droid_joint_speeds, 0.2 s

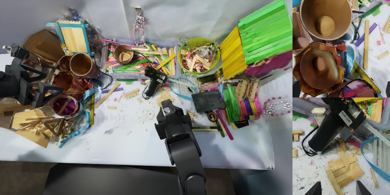R joints -5 12 10 -115 -9 14 64, 424 -143 112, 75 24 -62, 43 -88 17, 33. L joints 42 -57 -51 114 74 19 -57, 434 224 180, 45 -39 -80, -48 -87 16, 86. Camera 314 -85 603, 27 3 -96, 15 -99 1

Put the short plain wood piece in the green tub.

[-0.39, 0.08, 0.40, 0.20, -0.32, 0.46, 0.52, 0.66, -0.29, -0.42, 0.20, -0.08, 0.26, -1.29, 0.69, 0.14]
